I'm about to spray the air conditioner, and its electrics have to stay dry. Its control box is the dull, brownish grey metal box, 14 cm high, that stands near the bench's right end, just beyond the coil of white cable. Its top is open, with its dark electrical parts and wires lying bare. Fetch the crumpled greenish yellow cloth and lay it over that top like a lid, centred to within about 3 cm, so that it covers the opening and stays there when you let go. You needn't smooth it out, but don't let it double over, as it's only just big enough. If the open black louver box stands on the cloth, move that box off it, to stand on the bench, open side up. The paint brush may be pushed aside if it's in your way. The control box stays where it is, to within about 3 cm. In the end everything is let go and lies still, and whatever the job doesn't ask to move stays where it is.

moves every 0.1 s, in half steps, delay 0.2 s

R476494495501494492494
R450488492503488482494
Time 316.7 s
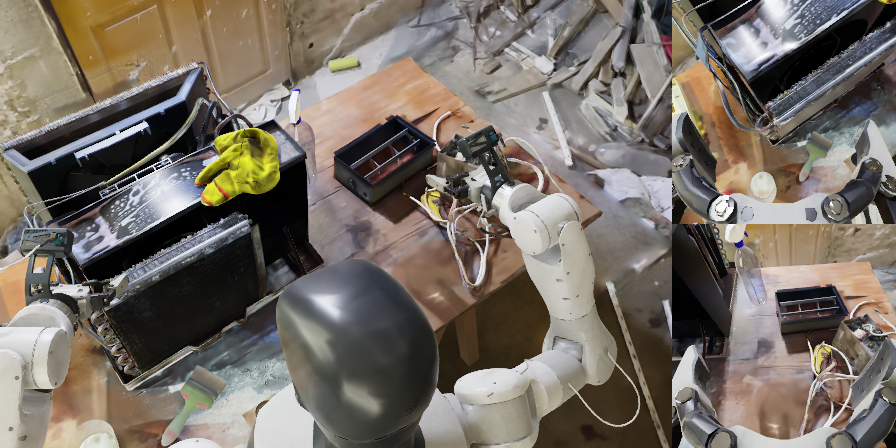C555 R555740455449528581585502553127e616786375 L398727384499558582600501500126e387733267

R435482491503484475487e524420515
R431480489504482474490e512418526
R451484494502488477494
R445484492503486480490
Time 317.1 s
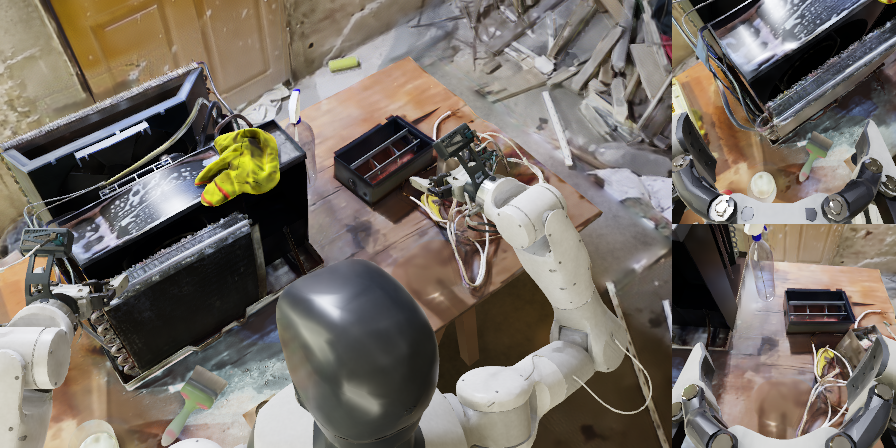C555 R544738453445534576579491561116e617778378 L398727384499558582600501500126e387733267

R433480490504482478491e464458551
R441482491503486482494e475452538
R444482490503486480489
R436484489503484475490
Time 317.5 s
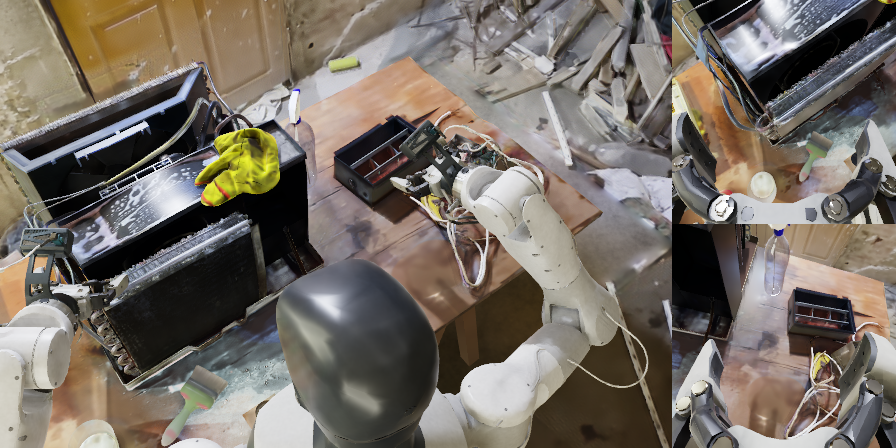C555 R533735451443541571570478568104e612770386 L398727384499558582600501500126e387733267

R440484490503486482494
R442484489503486482490
R437486487503484475491e477424515
R444486490503486480494e479430511
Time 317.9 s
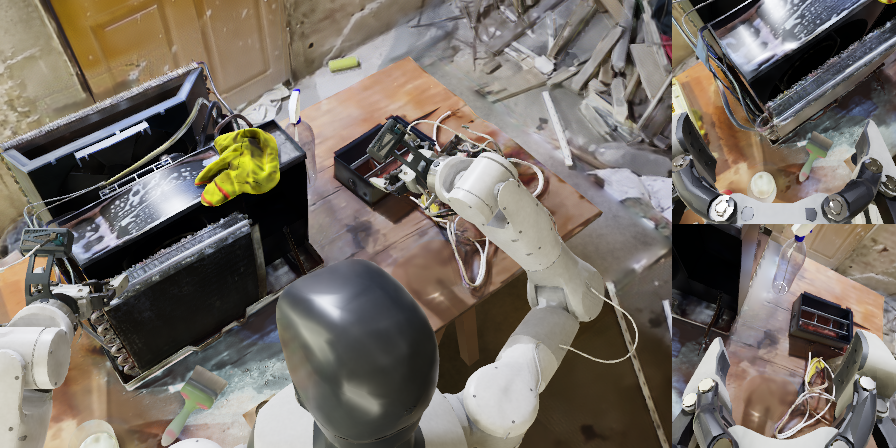C555 R521733449443549566558468575093e605761393 L398727384499558582600501500126e387733267

R446486490503486480489
R438490488503484475490
R443492487501486479494e466436506
R447492489503488480490
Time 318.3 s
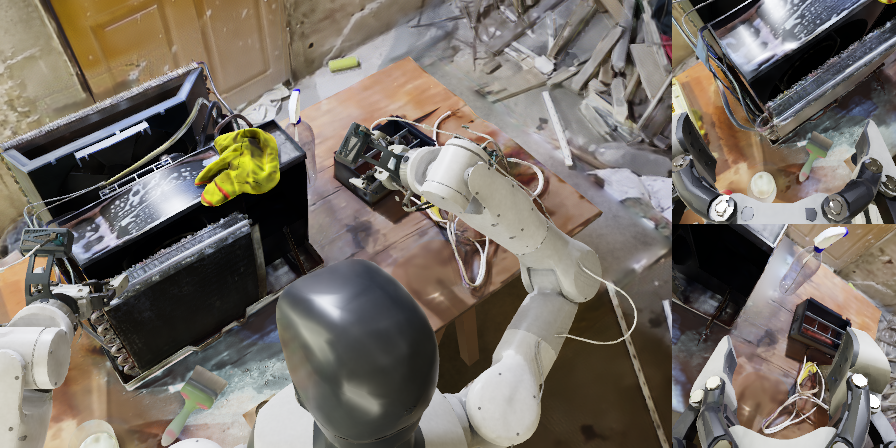C555 R509731446444556560544458580080e599748396 L398727384499558582600501500126e387733267

R438490488505486476491
R442494485503486480494e458438499
R445494486503488480490
R441494486503486475490
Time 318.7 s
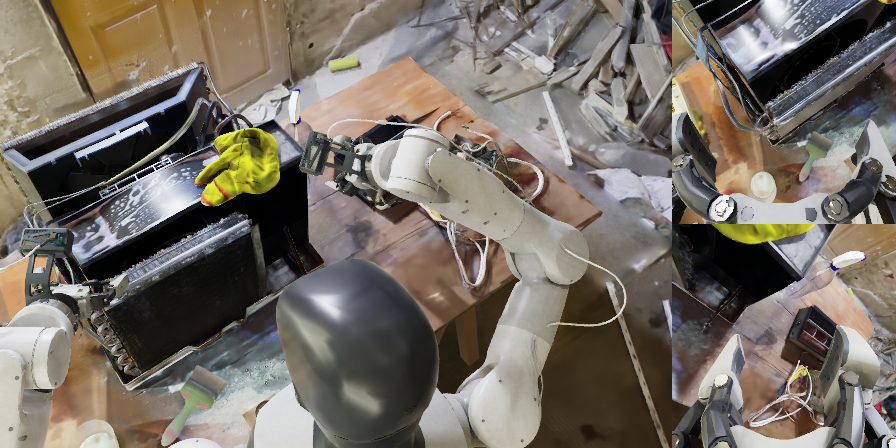C555 R497729443446564555528451583069e590736398 L398727384499558582600501500126e387733267

R442496483501486479494
R447494487503488480490
R439496486502484477491e439442481
R445496486503486480493
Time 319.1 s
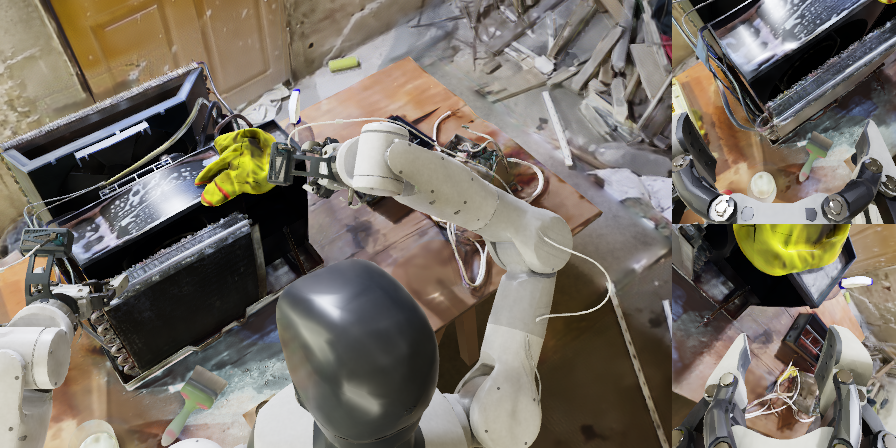C555 R485729440451571551511447584058e580726397 L398727384499558582600501500126e387733267

R449494489503490480489
R440496484502486477490
R444496485503488480494
R456496492504492484491
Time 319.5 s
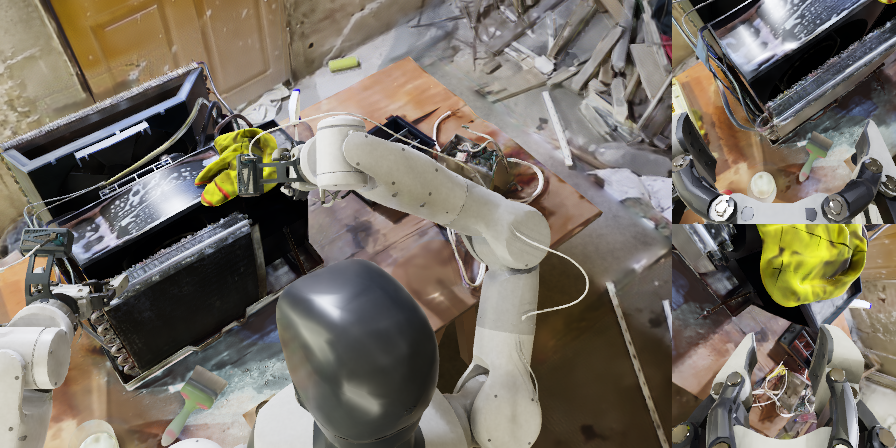C555 R473728436457577547493446584045e568717394 L398727384499558582600501500126e387733267

R464496493503492486492
R469496493502492488495e456472469
R476496495502496490500
R481496499503498493500
